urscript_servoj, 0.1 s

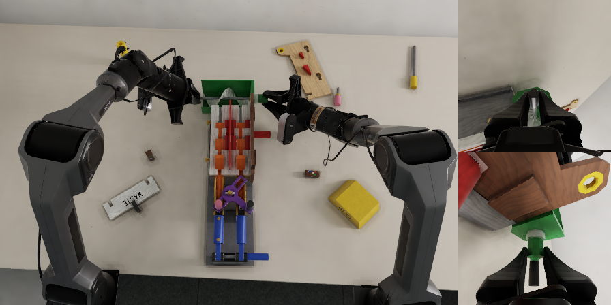R joints 10 131 -67 -58 -56 -40, 465 -55 61, 51 80 -31, 50 1 86, 22. L joints -12 124 -87 -38 46 -73, 458 129 65, 22 -47 -85, 97 4 23, 13. Camera -3 12 840, 38 3 -93, 5 -100 -1
servoj([0.1808, 2.2803, -1.1632, -1.0157, -0.9822, -0.7000]) # right
rq_move(197) # right
servoj([-0.2051, 2.1631, -1.5261, -0.6647, 0.8025, -1.2786]) # left
rq_move(221) # left

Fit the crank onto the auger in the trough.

servoj([0.1978, 2.2796, -1.1638, -1.0031, -0.9802, -0.7101]) # right
rq_move(238) # right
servoj([-0.2229, 2.1664, -1.5302, -0.6781, 0.8003, -1.2863]) # left
rq_move(255) # left
